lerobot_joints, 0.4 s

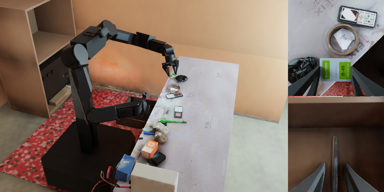R joints -29 21 48 -82 -33 52 51, 360 -12 -67, -1 59 -81, 100 2 0, 35. L joints 41 -53 -42 93 64 -16 -72, 470 283 89, 31 -28 -91, -68 -73 -1, 55. Camera 900 -1533 1167, -28 78 -56, 94 33 0
{"right_j1.pos": -28.8, "right_j2.pos": 21.2, "right_j3.pos": 47.6, "right_j4.pos": -81.8, "right_j5.pos": -32.6, "right_j6.pos": 52.3, "right_j7.pos": 51.0, "right_grip.pos": 35, "left_j1.pos": 40.8, "left_j2.pos": -52.8, "left_j3.pos": -42.0, "left_j4.pos": 93.1, "left_j5.pos": 64.4, "left_j6.pos": -15.5, "left_j7.pos": -71.5, "left_grip.pos": 55}

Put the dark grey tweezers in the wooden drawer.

{"right_j1.pos": -28.8, "right_j2.pos": 21.2, "right_j3.pos": 47.6, "right_j4.pos": -81.8, "right_j5.pos": -32.6, "right_j6.pos": 52.3, "right_j7.pos": 51.0, "right_grip.pos": 70, "left_j1.pos": 40.8, "left_j2.pos": -52.8, "left_j3.pos": -42.0, "left_j4.pos": 93.1, "left_j5.pos": 64.4, "left_j6.pos": -15.5, "left_j7.pos": -71.5, "left_grip.pos": 13}
